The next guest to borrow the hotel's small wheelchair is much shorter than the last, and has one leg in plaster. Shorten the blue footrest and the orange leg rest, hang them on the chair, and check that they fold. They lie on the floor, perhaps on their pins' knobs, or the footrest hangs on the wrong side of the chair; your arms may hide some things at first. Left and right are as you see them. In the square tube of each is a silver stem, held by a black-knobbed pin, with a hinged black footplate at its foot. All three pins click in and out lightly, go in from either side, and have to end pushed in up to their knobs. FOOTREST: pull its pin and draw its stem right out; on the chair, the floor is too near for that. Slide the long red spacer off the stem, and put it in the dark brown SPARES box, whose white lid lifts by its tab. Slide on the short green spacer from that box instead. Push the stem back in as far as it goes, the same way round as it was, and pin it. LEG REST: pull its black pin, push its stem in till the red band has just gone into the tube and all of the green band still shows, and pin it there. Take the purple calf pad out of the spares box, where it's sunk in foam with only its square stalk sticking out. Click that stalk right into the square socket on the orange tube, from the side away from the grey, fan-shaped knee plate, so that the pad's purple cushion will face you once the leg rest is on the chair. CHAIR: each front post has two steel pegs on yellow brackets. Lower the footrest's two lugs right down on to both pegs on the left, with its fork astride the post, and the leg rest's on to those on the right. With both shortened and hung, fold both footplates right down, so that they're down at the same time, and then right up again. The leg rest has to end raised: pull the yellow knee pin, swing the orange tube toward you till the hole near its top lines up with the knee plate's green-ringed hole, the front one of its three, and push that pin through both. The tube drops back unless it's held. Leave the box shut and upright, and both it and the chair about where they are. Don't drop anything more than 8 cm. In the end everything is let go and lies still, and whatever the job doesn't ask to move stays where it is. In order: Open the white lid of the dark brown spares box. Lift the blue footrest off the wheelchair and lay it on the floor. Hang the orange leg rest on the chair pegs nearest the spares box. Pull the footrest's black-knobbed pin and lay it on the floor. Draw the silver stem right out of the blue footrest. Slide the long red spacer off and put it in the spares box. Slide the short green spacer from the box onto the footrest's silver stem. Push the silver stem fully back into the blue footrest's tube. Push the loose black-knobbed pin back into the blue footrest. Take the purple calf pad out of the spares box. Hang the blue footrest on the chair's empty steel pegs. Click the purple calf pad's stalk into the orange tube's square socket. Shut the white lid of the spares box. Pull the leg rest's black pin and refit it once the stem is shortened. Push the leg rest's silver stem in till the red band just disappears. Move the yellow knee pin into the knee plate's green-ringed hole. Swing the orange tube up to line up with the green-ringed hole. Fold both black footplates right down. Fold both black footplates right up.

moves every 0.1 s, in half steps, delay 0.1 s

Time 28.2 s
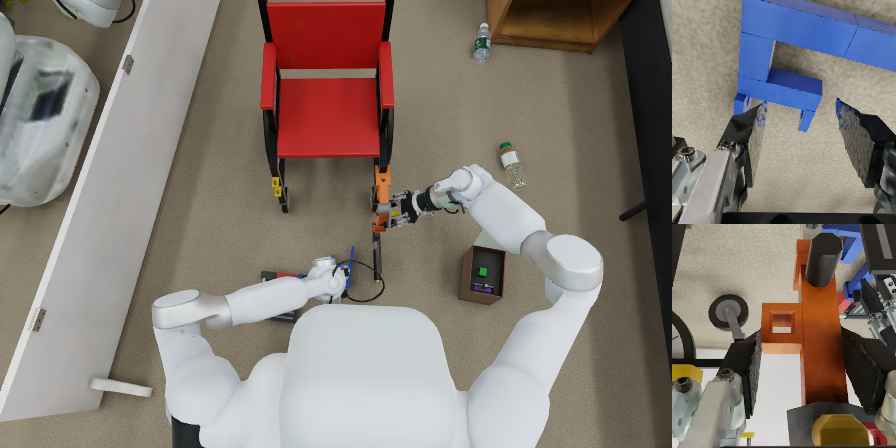C570 R527806373430571499501500400046e605704302 L494843342510594532402514488044e407745287

R500532500 L470470496474464470500
R500532496 L468476494474464472500
R502530496 L468482494474464472500
R502528496 L466488494474462472500e465494458
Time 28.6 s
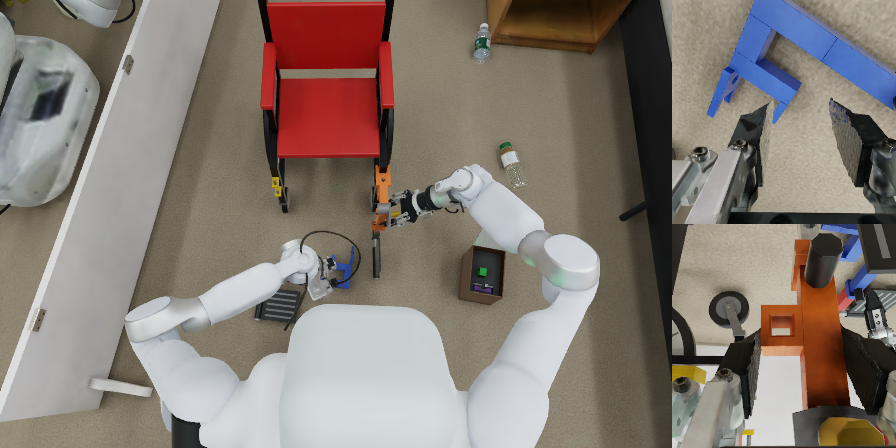C570 R526806374429570499501500400047e604705302 L488837341524595517413529460039e397741281

R504528496 L464492495474462472500e469496456
R504528496 L461502493472462472500
R504526496 L460504497472462472500
R504526496 L458508497472462472500
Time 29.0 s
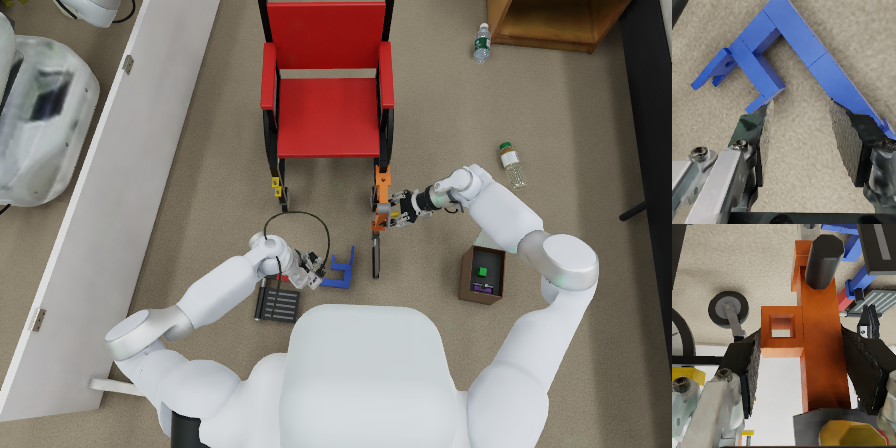C570 R526806374429570499501500400047e604705302 L483835339541591507434535433039e391740273

R504526496 L458512495472460472500
R504526496 L456514495472460472500
R504526496 L456514495472460472500
R504526496 L456514497472460474500
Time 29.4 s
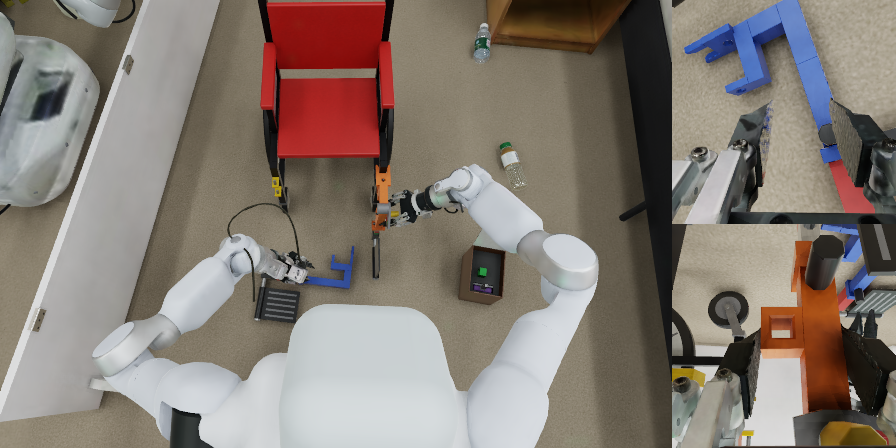C570 R526807374429570499501500400047e604705302 L476836338559581503463530412039e387739266

R506526496 L456514495472462474500
R506524496 L455514493472462472500
R504524496 L453516493470460472500
R504524496 L457516493472464476500
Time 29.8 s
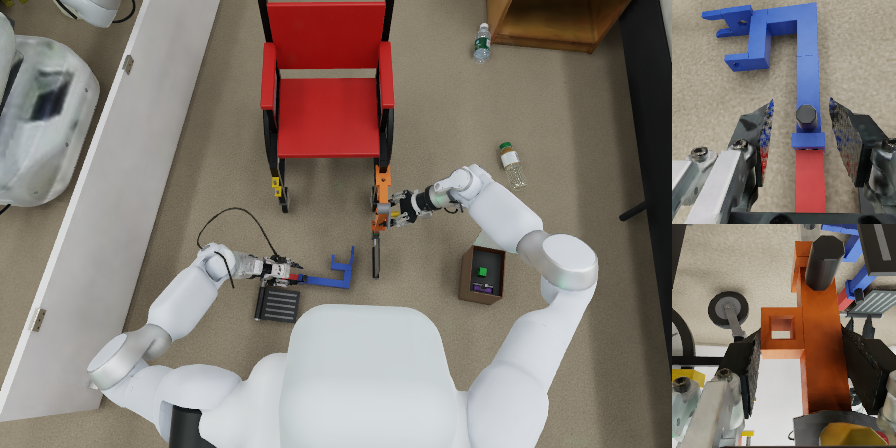C570 R526807374429570499501500400047e604705303 L469837337574567506493516402039e386740261

R506524496 L464514495476468480500
R506524496 L474510498485478485500
R506524496 L482508497491486491500
R504524496 L492504501496494496500
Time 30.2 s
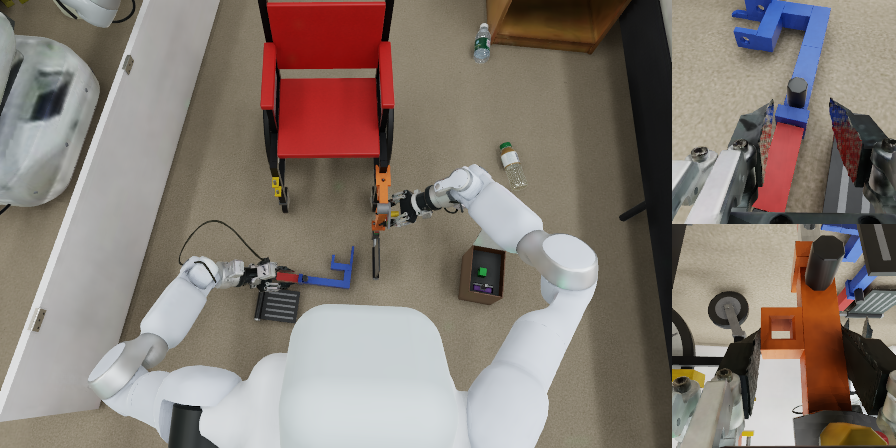C570 R526807374429570499501500400047e604705303 L463839336581558511513502401039e387741257

R504524496 L496504498
R506524496
R506524496
R506524496
R504524496
R504524496
R506524496
R506524496
R506524496
R504524496
R504524496
R506524496
R504518494498502496490 L506504502
R503512492494500498490 L512510503
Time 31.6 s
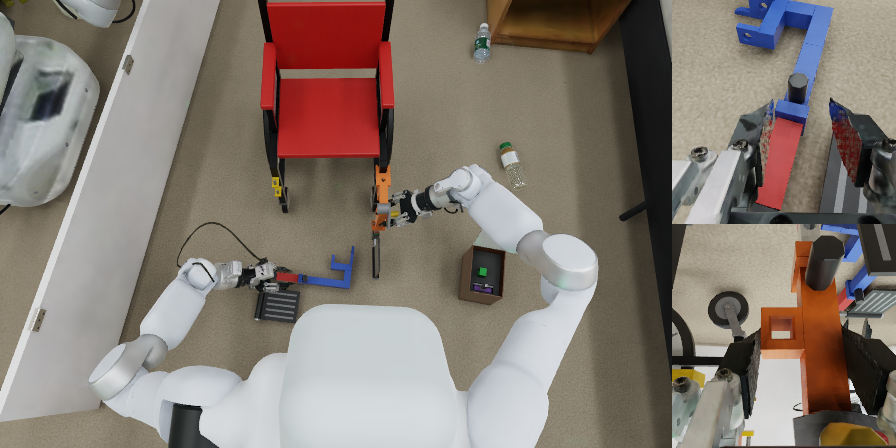C570 R526807374429570499501500400047e604705303 L463839336581558512514500401039e388742257

R503506490492500499490 L530524504502502498500
R503502492492498499490 L542536505502504498500
R501496492492498499490 L542536503
R502490494492498499490 L532528506
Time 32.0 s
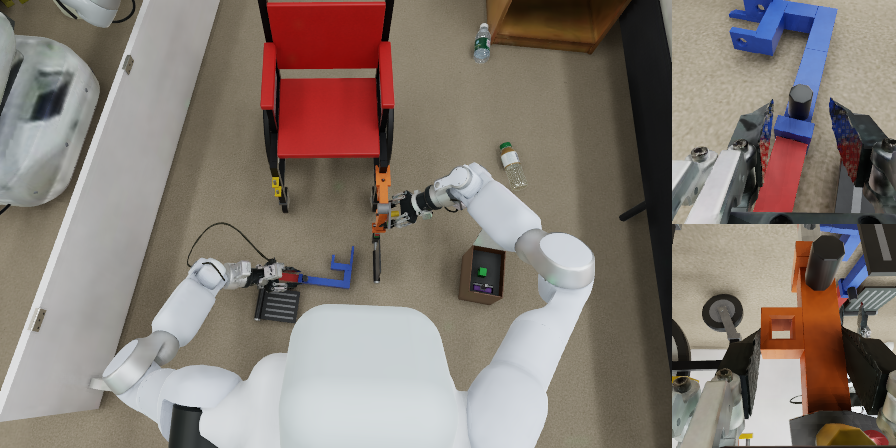C570 R526807372429571495502495400047e603705303 L470844337582556511513501401039e392746259

R498492498 L514516503500500500462
R496498500 L506506500500500500462
R496502500 L496502498500500500473
R496506500 L498500498500500500485
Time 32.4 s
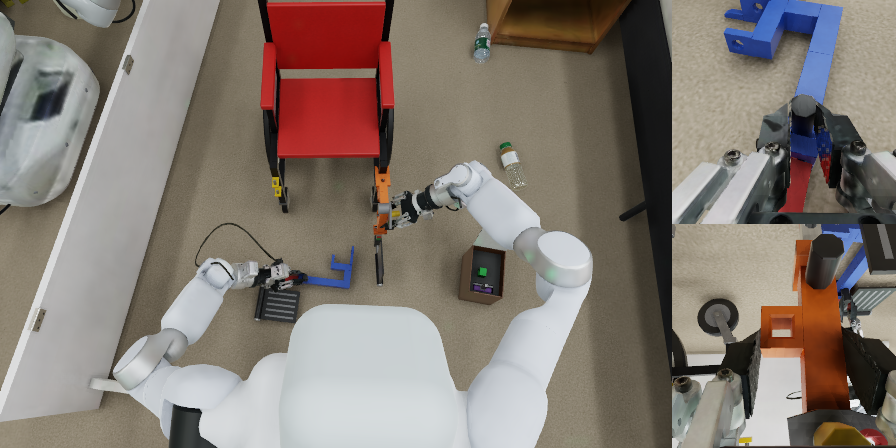C570 R527807371430571493502493400046e602705304 L473847338582556511513501401016e396748261

R496510500 L498500498500500500485
R496514500 L498500498500500500485
R496516500
R496516500
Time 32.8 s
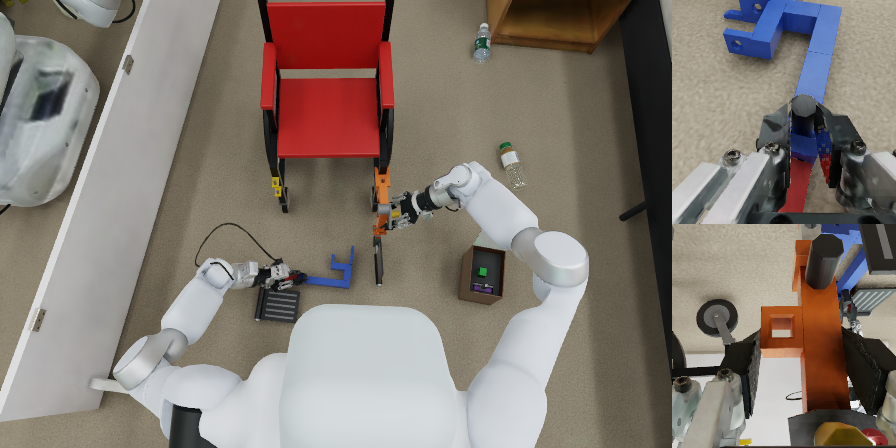C570 R527809372429570493503493400046e601706304 L473847338582556511513501401016e396748261

R498512500
R498510498
R498508496
R498508496
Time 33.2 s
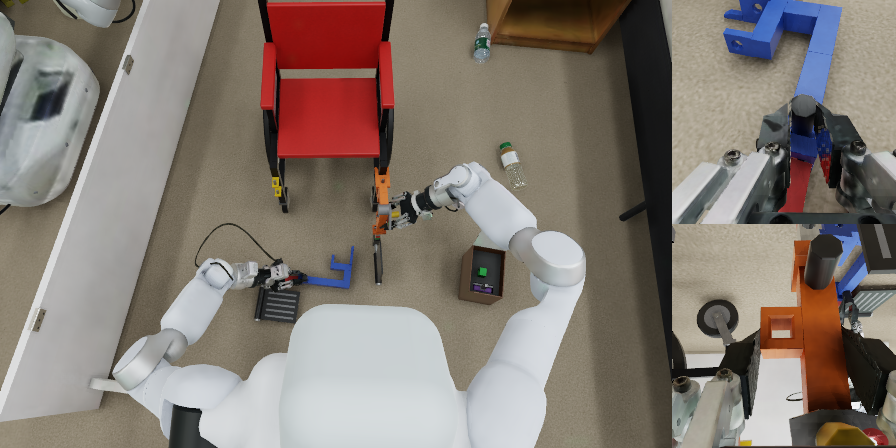C570 R527809372429570493503493400047e600707305 L473847338582556511513501401016e395748261

R498508498
R498508498
R498508496
R498508496
R498508498
R498508498
R498508496
R498508496
R498508496
R498508498
R498508498
R498508496498500500518 L500482500
R498508496498500500518 L500462500
R498508496500500500516 L500450502
R502506496500500498505 L504448504502502502490
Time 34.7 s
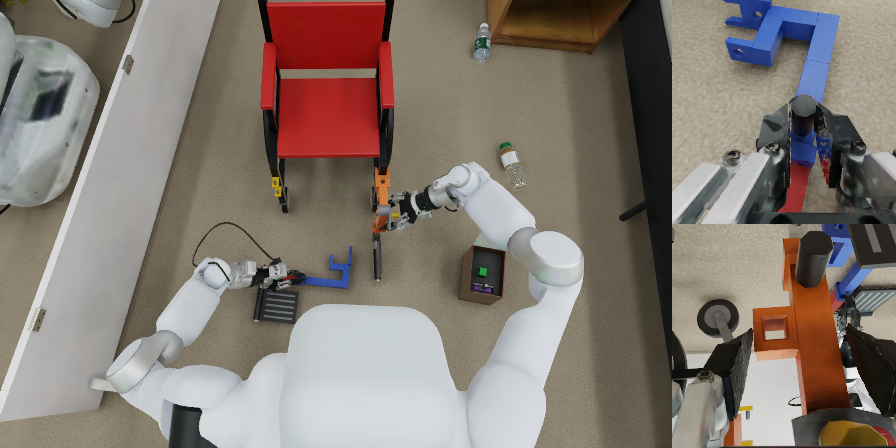C570 R526810372429570493503493400061e600707305 L472843337582557511513500401016e392745260

R534474500 L493458511510512521490
R566442503 L483466519519522541490
R585424508498504498500 L484468527524528548490
R576424503496506498500 L486474527522530549490
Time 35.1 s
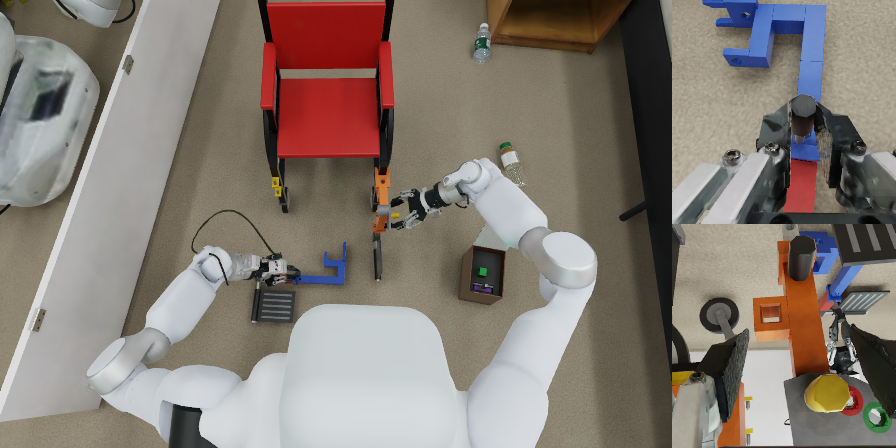C570 R534803372429570492502492400063e605703302 L467837340569572509503509400016e386740260

R539442463478524498483 L488488523520530549490
R513454433462542495483 L484500523522528549490
R491464400454548495487 L484512523522528549490
R482464395452552495500 L481520521520528549490
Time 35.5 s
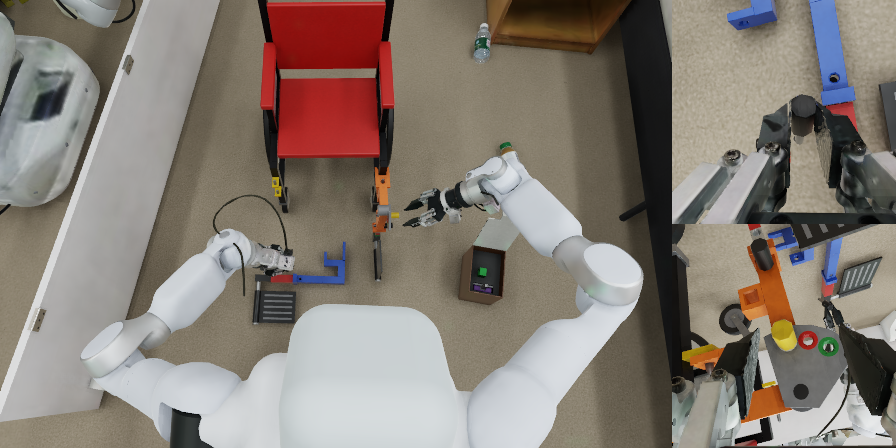C570 R542791365430571496479473406049e617695293 L461837345539591510477520405016e384736268

R482464393450552496500 L486520523520528549490
R480462393450552496500 L481522521520528551490
R475474406450554498500 L481522521518528551490
R469488410450554498500 L481524521518528549490e545522537
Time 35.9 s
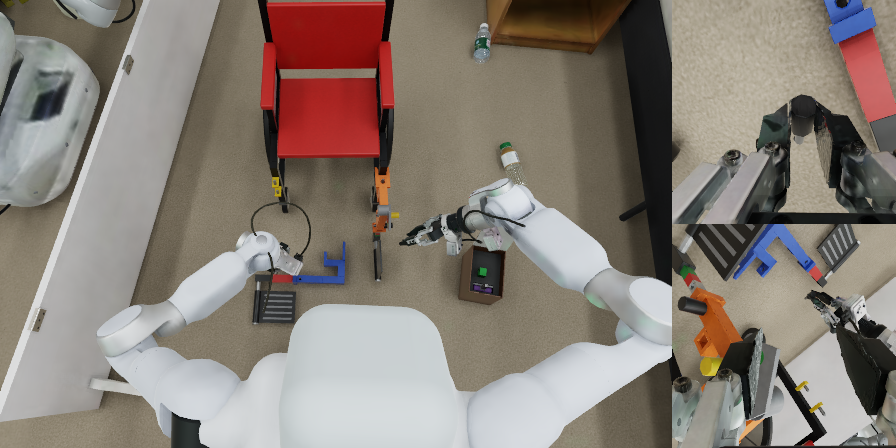C570 R540785349431572498447448433046e628690278 L455841349510598518455521413016e388736276

R459510427450554498500 L478524524520526551490e548524533
R452522441450554498500 L475528520520526551490
R445542454448554498500e491500519 L477528520518526549490
R437554464448556500500e484508535 L474530522516524549490
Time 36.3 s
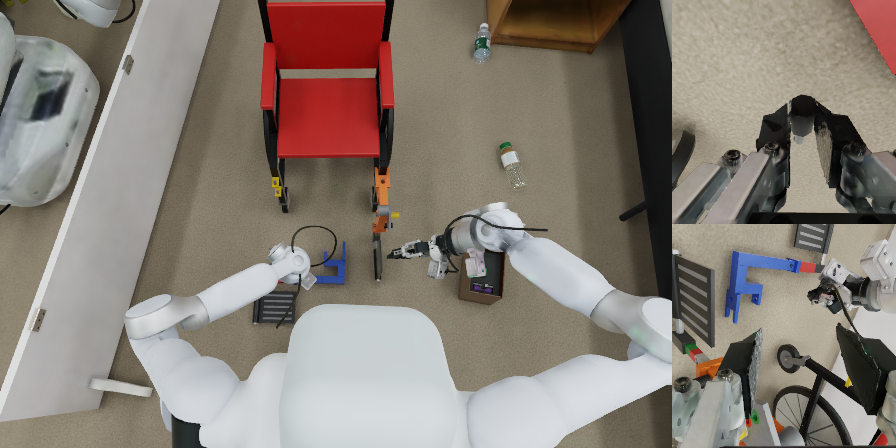C570 R531785336431572502428431490046e631691270 L449846355476590535431509428016e399741283

R436558471448556498500 L483544513510514529490
R436558473450556498500 L492558505505506512490
R436560471450556500500 L490546503
R434560471448556500500 L498532498e521520484
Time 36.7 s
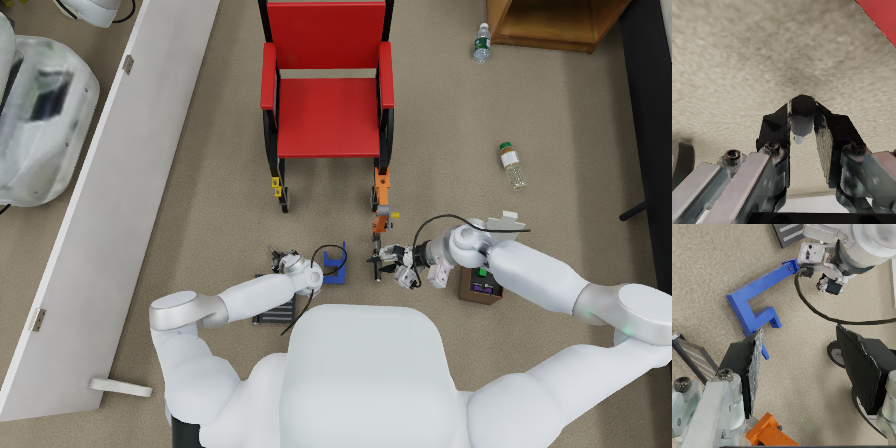C570 R518796333433574506436438546046e627695277 L446855357464583543424501435017e407745286

R438564474452552499500 L502512502500500500515e511514485
R440566480456550501500e465566521 L502506498500500500515
R449574490460546501500e463574513 L502500502500500500512
R451580493464542501500 L504500500500500500505
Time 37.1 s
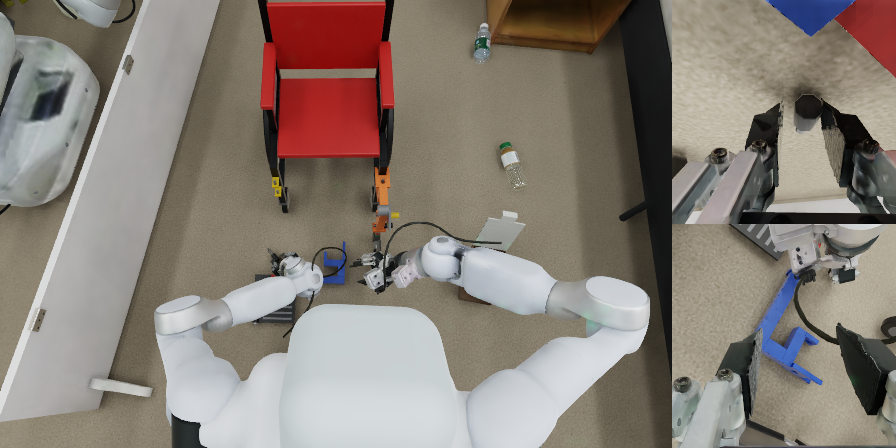C570 R506808330434575507463460584046e620705283 L446858357463582544424500435027e409747284

R456586501468538502500 L504500502
R460592505472536502500 L506500502
R467598508472536500500 L504500502
R465596509472534500500 L504498502
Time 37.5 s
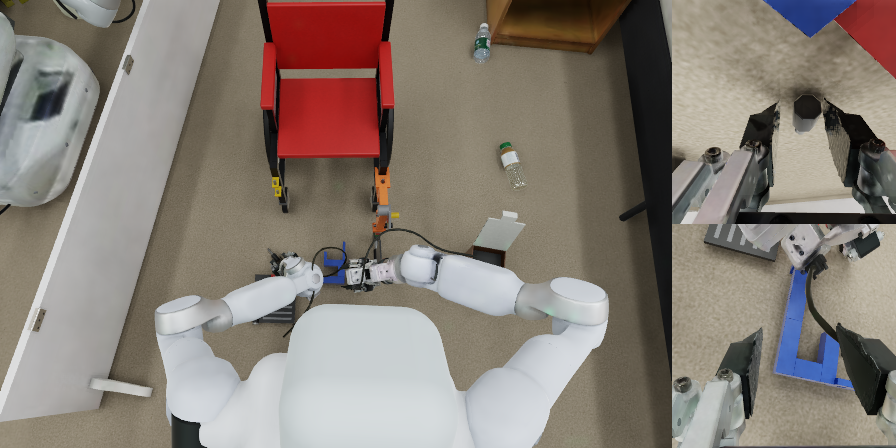C570 R496824331435576508489480597046e611719286 L446858357463582543424500435030e409748284

R469586508476530502500 L504498502
R473578508480528501500e451564485 L504498502e503508490
R484558503486520499500e465548484 L504500502e503508488
R488536499490512499500 L506502498
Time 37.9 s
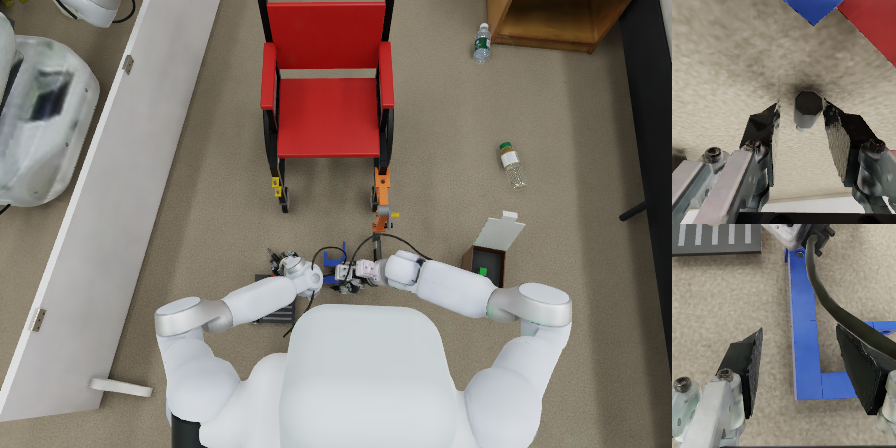C570 R490839333436576509510496599046e601731286 L446857358463582544424500435030e409748283

R496516500496506500500 L506500500
R500508500 L504498500
R502506496 L504500500
R502504496 L504500500
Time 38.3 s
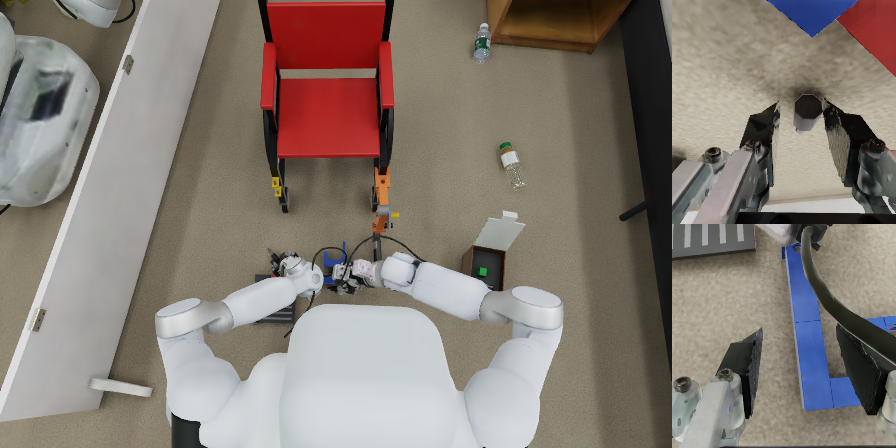C570 R489842334436576510514499599046e599734285 L446858357463582543424500435030e409748283

R502502496
R500502496
R500502496
R502502496
R502502496
R500502496
R500502496
R500502496
R502502496
R502502496 L500478502
R500502496 L500454502
R500502496 L500444502498498494500
R502502496 L500448498497494488500
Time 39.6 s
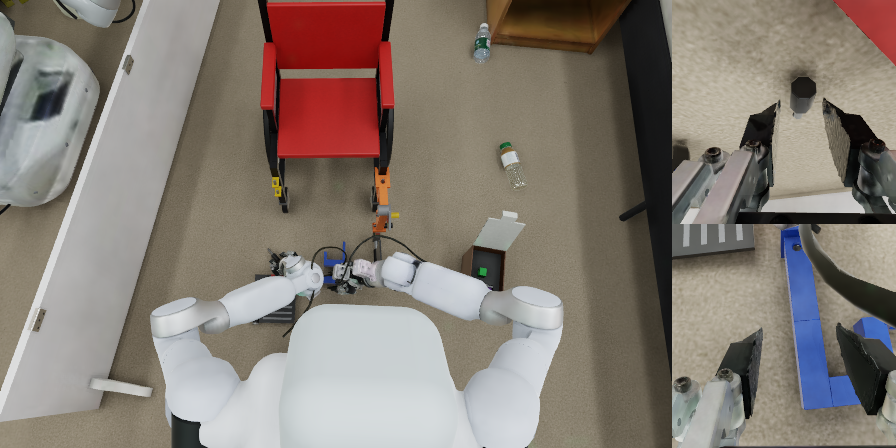C570 R489842334436577510514499599046e599734285 L446853356463583543424500435030e406747282

R502502496 L491460491492486476514
R500502496 L487472481485478465514
R500502496 L476478478483472457511
R502502496 L474482476480468451500
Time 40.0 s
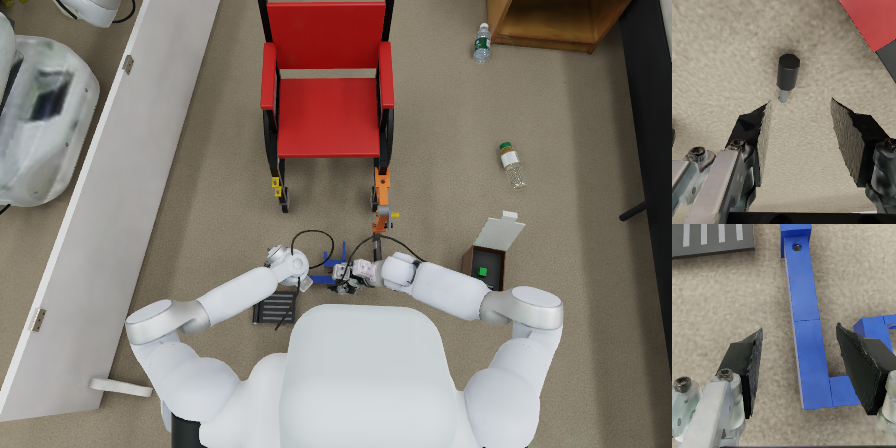C570 R489842334436577510514499599046e599734285 L444846353476592531434508426042e397742279

R502502496 L472484474478466449500
R500502496 L470484476480466451500
R500502496 L470486474480466451500
R502502496 L466488472478466451500
